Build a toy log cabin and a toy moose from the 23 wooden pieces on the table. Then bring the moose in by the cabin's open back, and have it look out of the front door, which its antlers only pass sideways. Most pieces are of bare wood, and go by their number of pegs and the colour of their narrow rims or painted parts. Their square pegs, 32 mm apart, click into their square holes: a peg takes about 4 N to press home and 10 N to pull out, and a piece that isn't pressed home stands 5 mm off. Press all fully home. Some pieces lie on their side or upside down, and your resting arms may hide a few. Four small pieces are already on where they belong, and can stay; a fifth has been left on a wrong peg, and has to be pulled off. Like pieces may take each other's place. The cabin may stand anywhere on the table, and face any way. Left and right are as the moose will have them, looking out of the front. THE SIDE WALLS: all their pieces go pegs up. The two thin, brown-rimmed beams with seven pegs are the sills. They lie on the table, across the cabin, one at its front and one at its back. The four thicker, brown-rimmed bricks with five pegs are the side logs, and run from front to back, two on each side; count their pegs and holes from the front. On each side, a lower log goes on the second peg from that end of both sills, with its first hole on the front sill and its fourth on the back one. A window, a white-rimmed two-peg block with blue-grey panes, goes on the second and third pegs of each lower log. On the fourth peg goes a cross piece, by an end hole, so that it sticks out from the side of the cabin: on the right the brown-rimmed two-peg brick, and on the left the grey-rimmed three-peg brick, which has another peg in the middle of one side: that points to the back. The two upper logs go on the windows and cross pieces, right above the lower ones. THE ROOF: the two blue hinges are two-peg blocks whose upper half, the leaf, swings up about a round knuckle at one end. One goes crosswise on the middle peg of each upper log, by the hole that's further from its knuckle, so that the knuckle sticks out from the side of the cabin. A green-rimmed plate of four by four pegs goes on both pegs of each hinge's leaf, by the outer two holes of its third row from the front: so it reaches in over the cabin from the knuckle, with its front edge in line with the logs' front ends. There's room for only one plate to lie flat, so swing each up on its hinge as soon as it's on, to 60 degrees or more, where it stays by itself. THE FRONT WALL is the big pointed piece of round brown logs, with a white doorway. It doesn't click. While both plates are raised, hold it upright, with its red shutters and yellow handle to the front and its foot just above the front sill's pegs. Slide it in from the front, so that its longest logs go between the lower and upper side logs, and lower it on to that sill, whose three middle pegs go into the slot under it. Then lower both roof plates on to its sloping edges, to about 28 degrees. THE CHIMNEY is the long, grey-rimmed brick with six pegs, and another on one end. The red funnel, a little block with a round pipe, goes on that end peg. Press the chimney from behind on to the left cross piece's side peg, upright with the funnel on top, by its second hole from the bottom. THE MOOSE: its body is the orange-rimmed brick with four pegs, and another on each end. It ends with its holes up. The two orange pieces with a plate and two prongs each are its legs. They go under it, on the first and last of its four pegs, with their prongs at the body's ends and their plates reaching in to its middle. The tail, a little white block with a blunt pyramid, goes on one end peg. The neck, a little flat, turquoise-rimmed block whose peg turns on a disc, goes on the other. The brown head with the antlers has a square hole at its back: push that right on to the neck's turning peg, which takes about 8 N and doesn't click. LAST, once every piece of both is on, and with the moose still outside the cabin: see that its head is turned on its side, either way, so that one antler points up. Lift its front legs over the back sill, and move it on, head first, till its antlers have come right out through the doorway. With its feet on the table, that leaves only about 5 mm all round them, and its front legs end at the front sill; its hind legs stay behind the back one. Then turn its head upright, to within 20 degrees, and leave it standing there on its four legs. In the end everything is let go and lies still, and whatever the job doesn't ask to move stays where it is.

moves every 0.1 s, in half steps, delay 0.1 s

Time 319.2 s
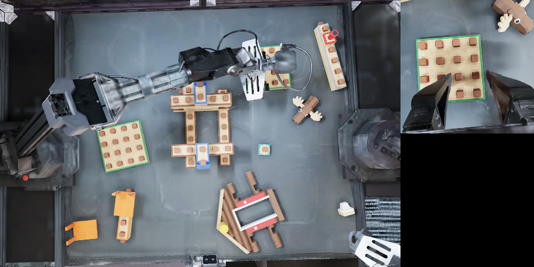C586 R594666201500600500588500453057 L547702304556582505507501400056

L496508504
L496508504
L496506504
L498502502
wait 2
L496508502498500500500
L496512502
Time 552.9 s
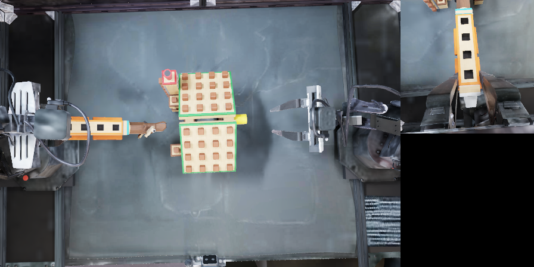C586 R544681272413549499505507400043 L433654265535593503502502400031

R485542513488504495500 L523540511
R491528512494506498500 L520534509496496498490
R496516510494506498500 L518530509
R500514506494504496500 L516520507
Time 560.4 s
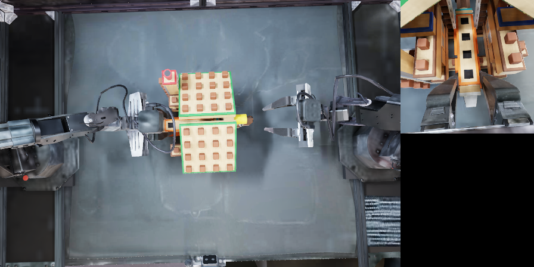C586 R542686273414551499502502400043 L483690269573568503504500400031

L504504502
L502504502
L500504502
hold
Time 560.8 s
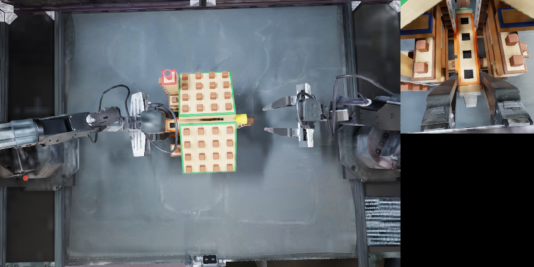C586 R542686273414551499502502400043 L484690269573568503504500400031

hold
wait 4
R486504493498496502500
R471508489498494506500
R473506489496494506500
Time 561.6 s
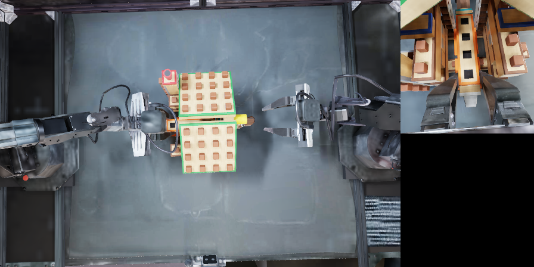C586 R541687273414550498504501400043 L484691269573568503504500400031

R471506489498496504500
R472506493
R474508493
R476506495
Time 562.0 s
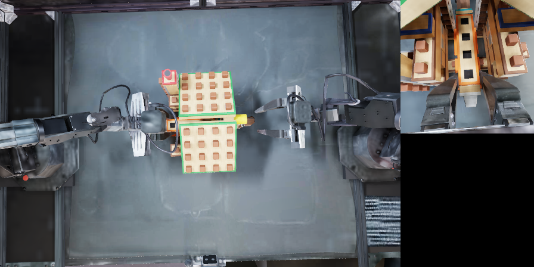C586 R537689272413550496505501400043 L484691269573568503504500400031

R476504497
R478502495
R480502493
R482500493
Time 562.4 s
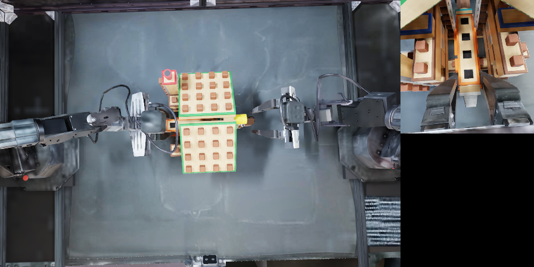C586 R534691272413550496504500400043 L484691269573568503504500400031

R486500495
R488500499
R492498498
R494496498
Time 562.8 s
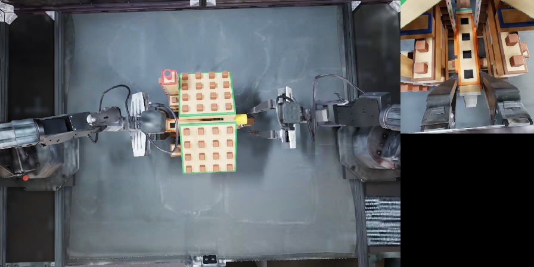C586 R533691272413550496505500400043 L484691269573568503504500400031

R496496498
R496494498
R496494498
R496496498
R498498498
hold
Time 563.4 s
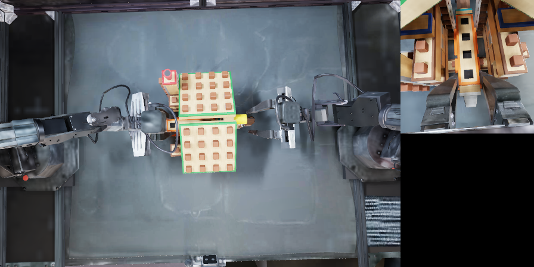C586 R533691272413549496505500400043 L484691269573568503504500400031

hold
hold
R498498498500500500460
R498498498500500500460
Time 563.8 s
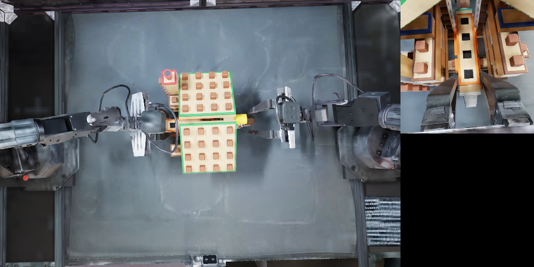C586 R532691272413549495505500400030 L484691269573568503504500400031

R500500500500502500471
R500500500500502500479
R500500500498502500479
R500500500498500500479
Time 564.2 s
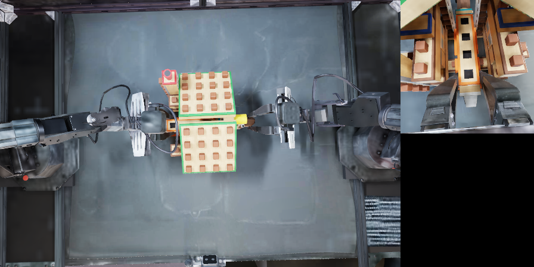C586 R532691272413549496505501400022 L484691269573568503504500400031

hold
hold
R500498500484500499490
R500500500468500498490
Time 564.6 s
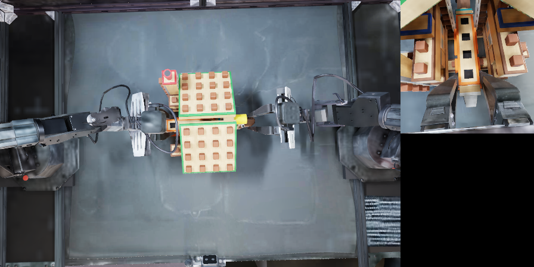C586 R532691271413549494505497400022 L484691269573568503503500400031

R500502500460498498490
R498500502460496498490
R498500502460496498490
R498502502460496498490
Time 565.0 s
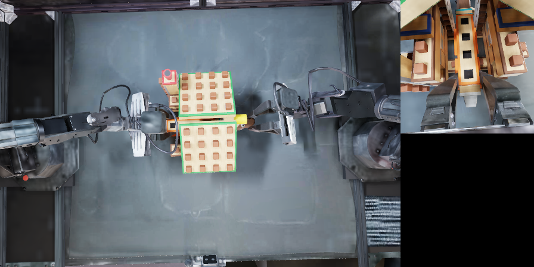C586 R532691271414547482505472404022 L484691269573568503503501400031

R498500502458498498490
R498500502458498498490
R498500502458498498490
R500500502458498498490
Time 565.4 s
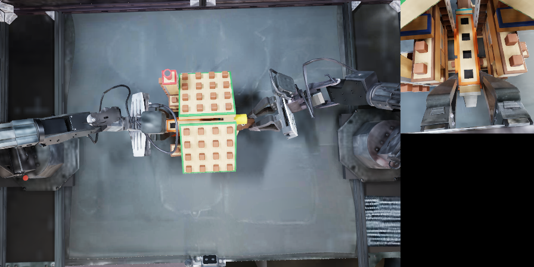C586 R532691271415542469505447415022 L484691269573568503503501400031

R498498502458498500490
R500500504458500498490
R500500504458500498490
R498500502458500498490
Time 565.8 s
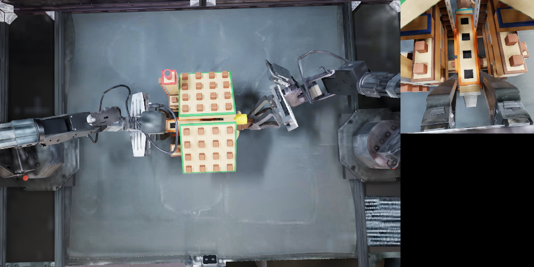C586 R532691270415533458504426433022 L484691269573568503503500400031

R498500504458500500490
R498500504458500500490
R500500504456500498490
R500500504458500498490
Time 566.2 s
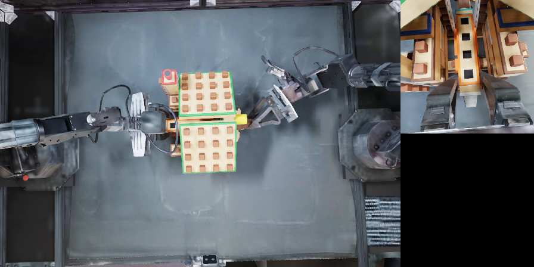C586 R532691270416521451504411455022 L484691269573568503503500400031

R498498504458500498490
R500498504458500498490
R500500504458500498490
R500500504458502500490
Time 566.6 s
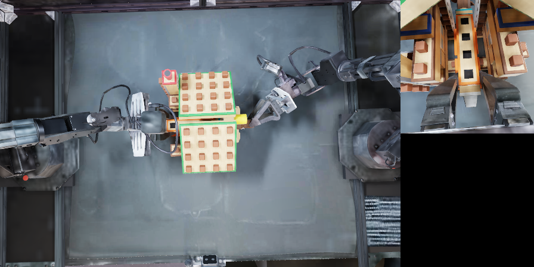C586 R532691270416509446502402481022 L484691269573568503503500400031

R500500504474502499490
R500500504490502499490
R500502504
R500502504
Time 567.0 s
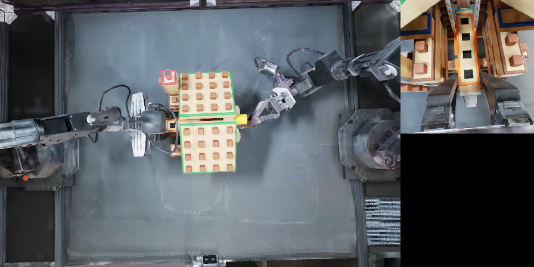C586 R532691270416503445502400492022 L484691269573568503503500400031

R500502504
hold
R498500506
R498500504
R500502502
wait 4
R498500504500502500524 L500500498500500502514
R498500504500502500524 L500500498500500500512
R500500500500500500520 L500498500502500500510
L502496498
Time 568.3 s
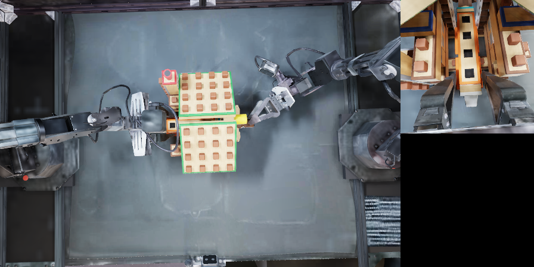C586 R532691271415503447502400492044 L484691269572569504505500400041

R504500496 L500496498
R502498498 L502496498
R502500498 L502496498
L502496498
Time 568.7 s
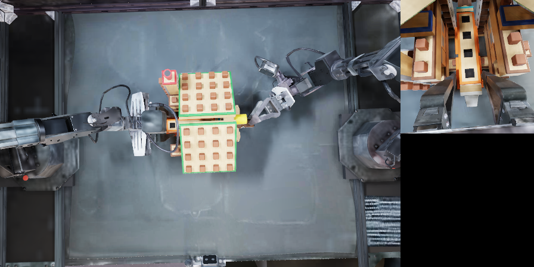C586 R532691270416503446502400492044 L484691269572569504505501400041

L502496500
L502496500
hold
R510500504 L488490499
R519498511 L480478499
R531500520 L468472498
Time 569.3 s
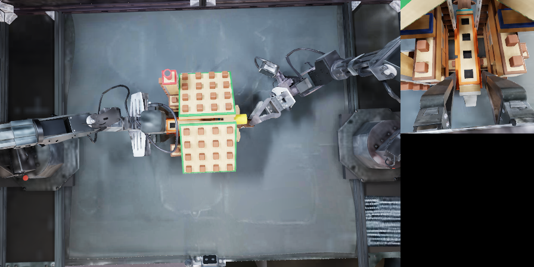C586 R533691270416503445502400492044 L483688269573568504505499400041

R539500526 L460474500
R547500530 L456472504
R552500533 L456470506
R539500522 L464460508504502504500
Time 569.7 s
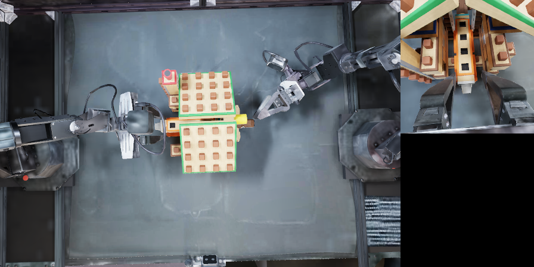C586 R540691276416502446502400493044 L477681267574567502505498400041

R522500509 L472458509504502504500
R508500496 L482462509504500504500
R504500494 L492464510
R504500494 L494468510
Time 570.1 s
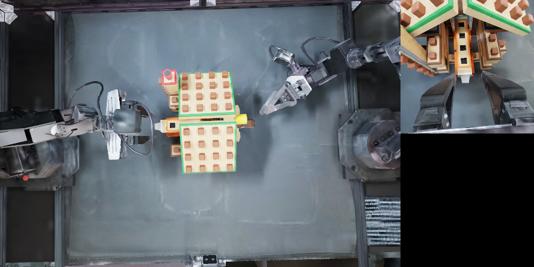C586 R542691277416502446502400492044 L473675267573569502504499400041

R502500496 L495470512
R502500496 L497476512
L499480512
L499480512
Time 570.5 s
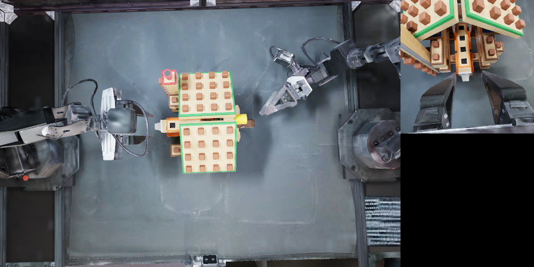C586 R543691277416502446502400492044 L472671267573569502503499400041

L499482510
L499482510
L501486510
L501492512
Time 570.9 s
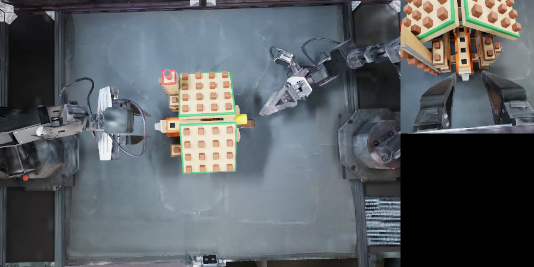C586 R543691277416502446502400492044 L471668267573569502503499400041

L503496512
L503496512
L505498510
L503498510
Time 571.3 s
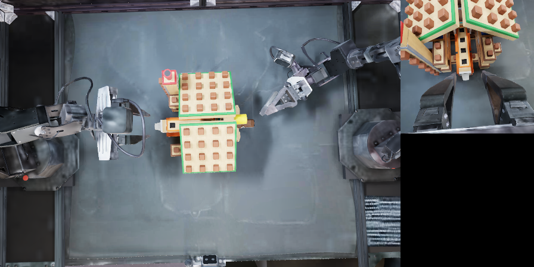C586 R543691277416502446502400492044 L471667267573569502503500400041

L503498510
L502500506
hold
hold
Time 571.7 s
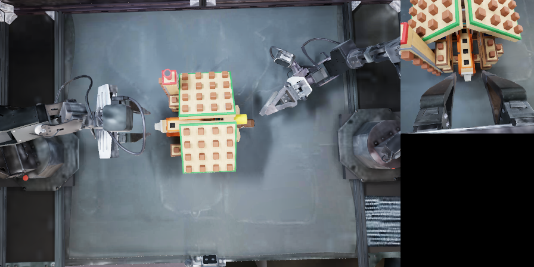C586 R543691277416502446502400492044 L472667268573569503504500400041

hold
hold
R510474504
R517448511
R523430517
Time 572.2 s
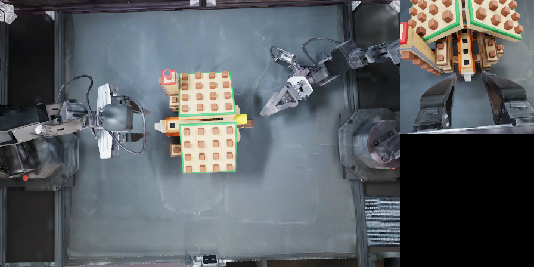C586 R544688277416503445502400493044 L472667268573569503504500400041

R525426519
R517452515
R508478508
R502494504
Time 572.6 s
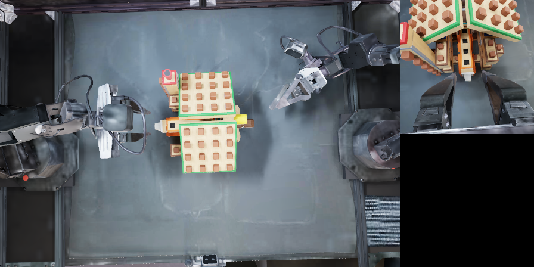C586 R547679279416502445502400492044 L472667268573569503504500400041

R500496504
R500496504
R500498504
hold
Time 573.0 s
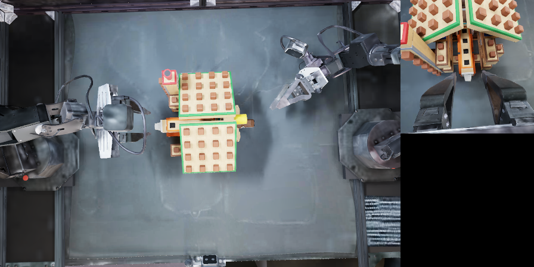C586 R547679279416502445502400492044 L472667268573569503504500400041

hold
hold
hold
hold
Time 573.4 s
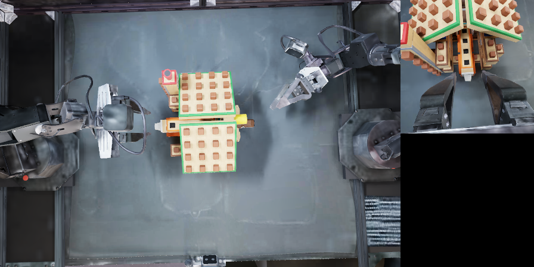C586 R547679279416502446502400493044 L472667268573569503504500400041

hold
hold
hold
hold
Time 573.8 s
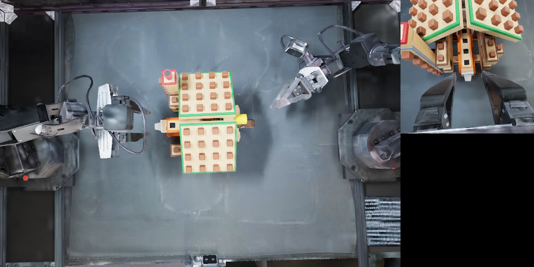C586 R547679279416502446502400493044 L472667268573569503504500400041

hold
hold
hold
hold
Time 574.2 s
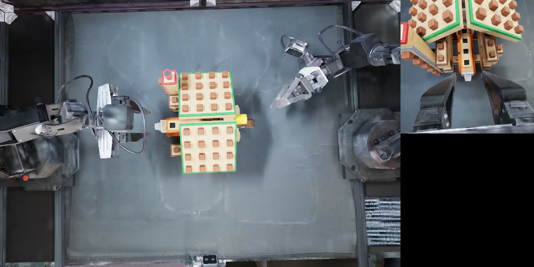C586 R547679279416502446502400493044 L472667268573569503504500400041

done
